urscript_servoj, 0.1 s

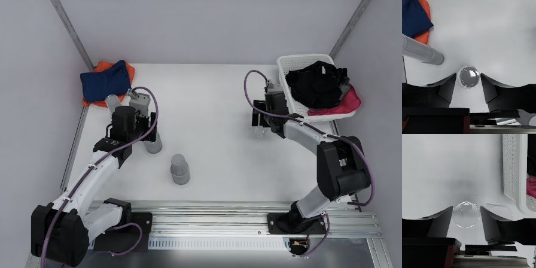R joints 15 94 54 -7 12 10, 396 -227 92, 70 -3 -72, -1 -100 3, 76. L joints -13 60 40 -14 -1 0, 310 238 158, 79 -18 -58, -22 -97 0, 61. Camera -150 36 951, 48 0 -88, 1 -100 0
servoj([0.2697, 1.6424, 0.9487, -0.1221, 0.2120, 0.1824]) # right
rq_move(40) # right
servoj([-0.2316, 1.0524, 0.6922, -0.2469, -0.0215, 0.0019]) # left
rq_move(83) # left

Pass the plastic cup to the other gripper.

servoj([0.2551, 1.5406, 1.0822, -0.3340, 0.1400, 0.2086]) # right
rq_move(34) # right
servoj([-0.2332, 1.0654, 0.6942, -0.2440, -0.0207, -0.0018]) # left
rq_move(98) # left
